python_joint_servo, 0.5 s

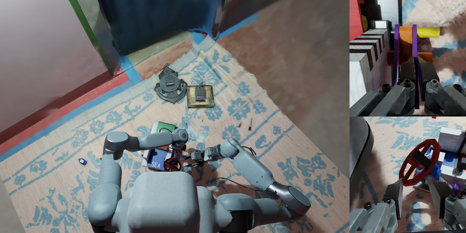R joints -57 33 -11 106 13 -5 -59, 245 -79 250, -15 74 -66, 99 16 -4, 33. L joints 9 -81 73 -69 -135 28 -60, 358 -44 71, -3 1 -100, -23 -97 0, 5. Camera 48 -24 1555, 35 0 -94, 0 -100 0
right.servo_j([-0.989, 0.574, -0.187, 1.858, 0.219, -0.085, -1.035])
right.gripper.move(0.033)
left.servo_j([0.160, -1.413, 1.273, -1.211, -2.364, 0.482, -1.045])
left.gripper.move(0.005)

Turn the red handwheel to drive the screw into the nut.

right.servo_j([-0.887, 0.567, -0.276, 2.089, -0.108, -0.201, -1.048])
right.gripper.move(0.034)
left.gripper.move(0.000)
